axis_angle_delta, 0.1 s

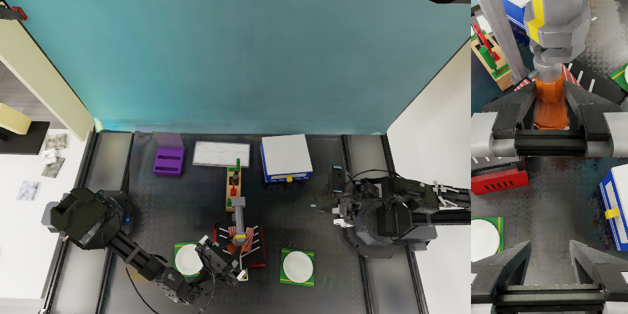R 31 -243 214, 5 58 -82, 100 -9 -1, 39. L -87 7 156, 71 -57 -41, -63 -77 -3, 23. Camera -232 8 1034, 44 1 -90, 4 -100 1

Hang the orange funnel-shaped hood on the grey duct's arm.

right position: 0.0 0.0 0.0; gripper: 4.0
left position: 0.2 -1.1 0.0; rotation: -0.67 0.16 -0.73 1.2; gripper: 0.1
